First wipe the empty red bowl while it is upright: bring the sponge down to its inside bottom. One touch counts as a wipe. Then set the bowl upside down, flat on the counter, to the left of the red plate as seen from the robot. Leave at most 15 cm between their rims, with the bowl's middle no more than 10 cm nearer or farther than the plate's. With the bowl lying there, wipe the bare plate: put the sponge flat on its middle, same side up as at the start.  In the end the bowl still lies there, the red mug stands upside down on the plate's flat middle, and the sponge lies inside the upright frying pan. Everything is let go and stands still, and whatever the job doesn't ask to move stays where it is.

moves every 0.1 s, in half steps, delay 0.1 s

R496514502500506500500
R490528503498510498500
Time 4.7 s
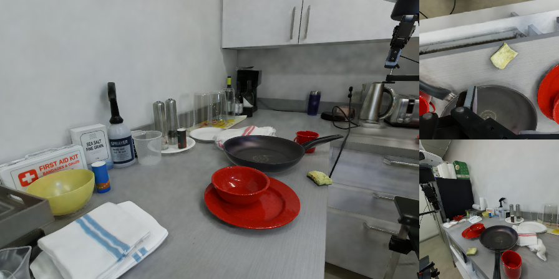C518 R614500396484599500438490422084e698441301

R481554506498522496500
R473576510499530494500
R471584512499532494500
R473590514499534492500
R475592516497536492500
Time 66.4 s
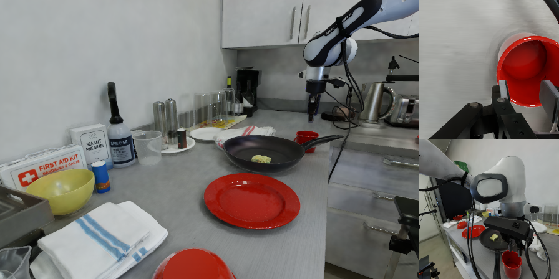C518 R609554477500600499450499414032e640448369

R505528533
R507526535
R507524537504502500500
R505522537
R501518536
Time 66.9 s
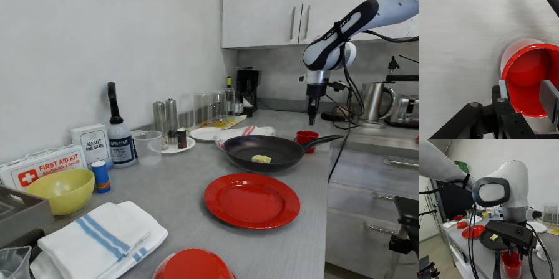C518 R611558478500600498449498414032e639449370

R499514534
R497510532
R495508532
R495508532
R497510532
R498510528
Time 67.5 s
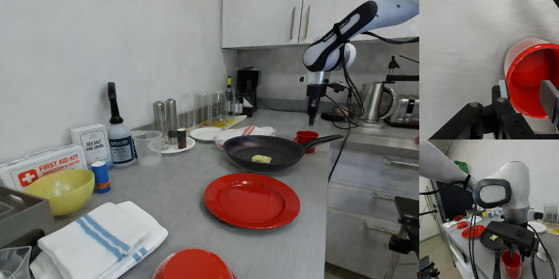C518 R611558480500600499449499414032e639450371

R496510520
R495506510
R496502504
R496496498
R498494496
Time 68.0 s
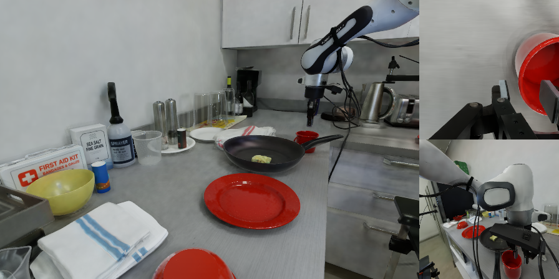C518 R611560482500600500449500414032e638452373

R500496496
R503496494
R503498494
R503498494
R501498494
R501498494
R501498494
R499514492
R499530492
R499530492
R498538496
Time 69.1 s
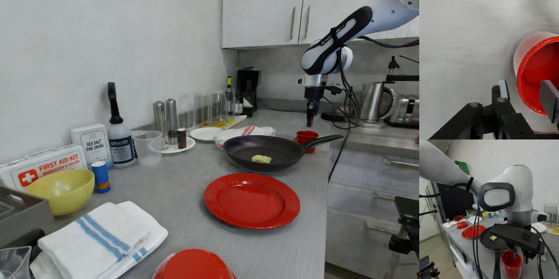C518 R610561481500600499449500414032e638452374

R500540502
R500542504
R499542506
R499538506
R499530506
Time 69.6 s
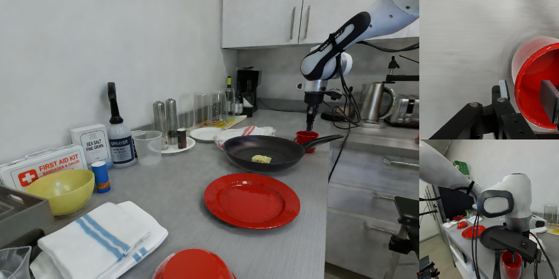C518 R610567481500600499449500414032e638453374

R499528506
R499528506
R499530506
R499526506
R499522508
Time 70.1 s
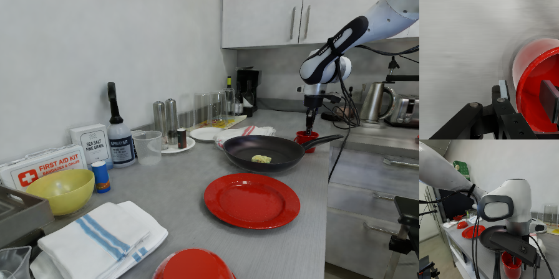C518 R610570481500600499449500414032e637454375

R499516508
R499512508
R499512508
R499510508
R499510506
R500508504
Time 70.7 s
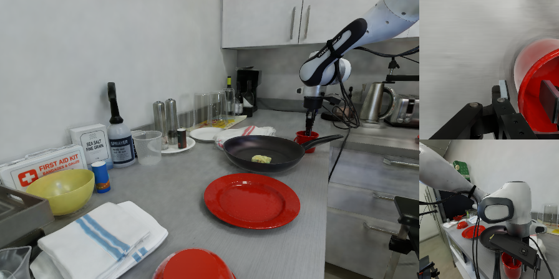C518 R610571481500600500449500414032e637455376

R500504504
hold
hold
hold
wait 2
R500500500500500500468
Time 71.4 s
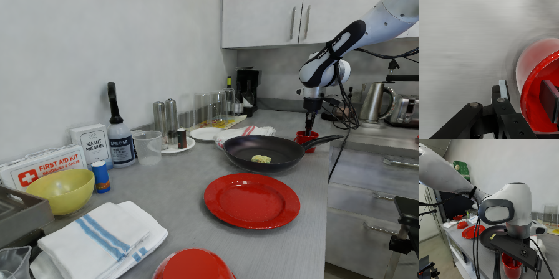C518 R610572481500600500449500414032e637455376

R502500500500500500468
R502500500500500500471
R502500500500500500480
R500500498500500500489
R500502496498500500490
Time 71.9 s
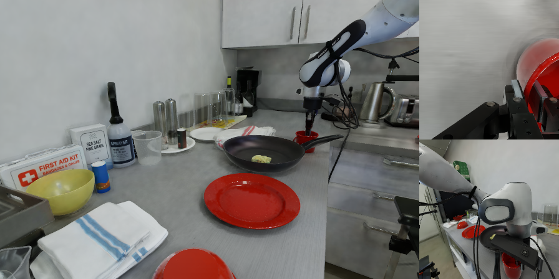C518 R610571482500600500449500414010e637455376

R500502496498500500490
R500502496
R500502496
R500502496
R500502496
R502494498
R502486500
R509476509
R519466518
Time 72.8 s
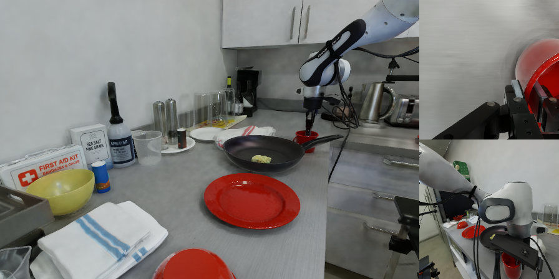C518 R610571481500600499449499414009e637455377

R541468538
R558472553
R548478546
R546486548
R538490545
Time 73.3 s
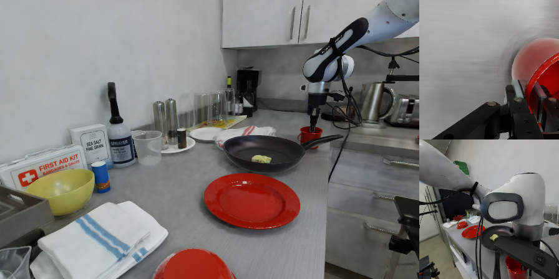C518 R619568487500600499449499414008e640457379

R534492545
R525490538
R521492534
R517494530
R516494527
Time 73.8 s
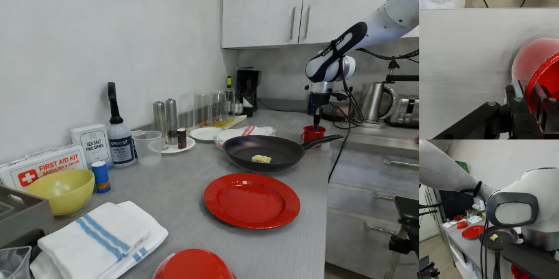C518 R624569493500600499449499414008e641460382

R512492523
R506496519
R503498514
R501498510
R499500510
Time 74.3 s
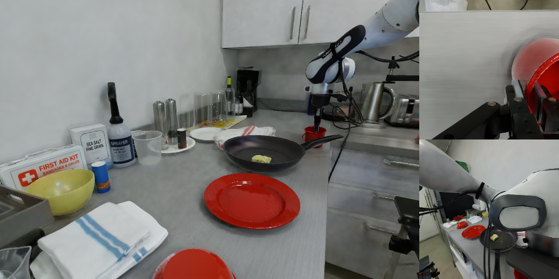C518 R626570494500600499449499414008e641461384

R499504510
R499506510
R499508510
R499508510502500498523
R499508510502500498523
R499508510502500498523
R499504510504500498514
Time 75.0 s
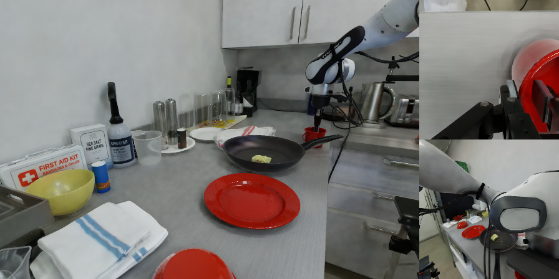C518 R626572494500600498449498414027e641462384

R499496512504500500505
R499494512
R499494508
R499496506
R502500502
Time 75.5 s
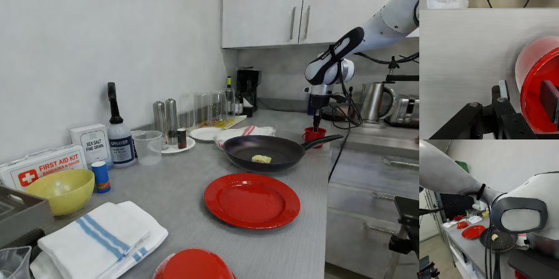C518 R626571496500600500449500414032e641462385

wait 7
R500468498
R500436498
R503410494504500504500
R505390484505500510500
R513412471510500523500
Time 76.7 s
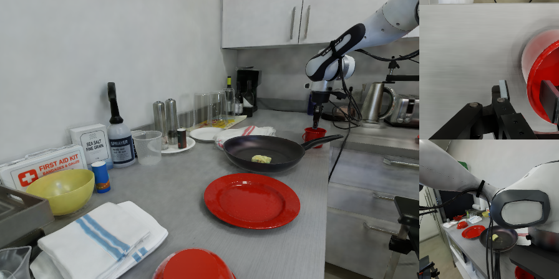C518 R626563499498600504449502414032e643460383

R520440458513498535500
R529470448518498544500
R533486445522498546500
R529490440524498546540
R523486440524498546540
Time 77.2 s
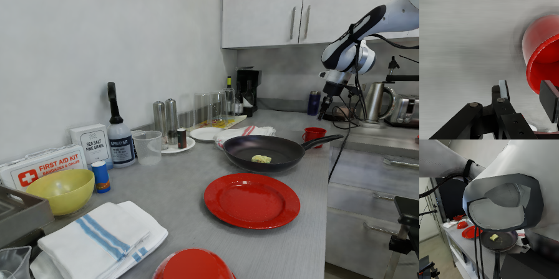C518 R631557497473595516449500414035e650451376

R519482439524496546540
R517478441526496544539
R519478445526496544530
R519478447528496545521
R516478449528496545512
